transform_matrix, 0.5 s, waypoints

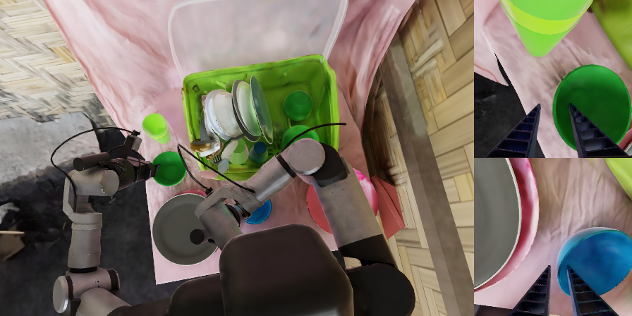R 207 -10 46, 10 -18 -98, 49 -85 21, 25. L 446 242 48, 34 -42 -84, -48 -85 22, 42. Camera 150 17 1076, 24 -5 -97, -22 -98 0
right matrix: 0.866 0.490 0.103 0.207 0.500 -0.847 -0.180 -0.010 -0.001 0.207 -0.978 0.046; gripper: 0.025
left matrix: 0.808 -0.485 0.336 0.446 -0.334 -0.845 -0.417 0.242 0.486 0.225 -0.845 0.048; gripper: 0.042

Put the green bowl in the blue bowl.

right matrix: 0.866 0.490 0.104 0.207 0.501 -0.847 -0.180 -0.010 0.000 0.208 -0.978 0.046; gripper: 0.026
left matrix: 0.807 -0.485 0.336 0.447 -0.335 -0.845 -0.417 0.241 0.486 0.224 -0.845 0.045; gripper: 0.000
